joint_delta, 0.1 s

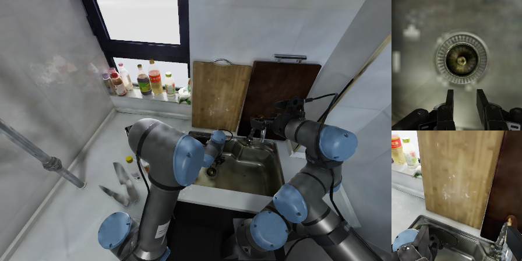R joints -55 -33 -136 -43 73 9, 364 -279 617, 83 23 -50, 27 -96 0, 87. L joints -122 -122 -112 -34 91 -31, 408 -128 135, 3 0 -100, -3 -100 0, 29. Camera -113 -9 1079, 66 0 -76, 0 -100 1

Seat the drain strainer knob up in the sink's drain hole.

R500500500500500500501 L496528498475501496501
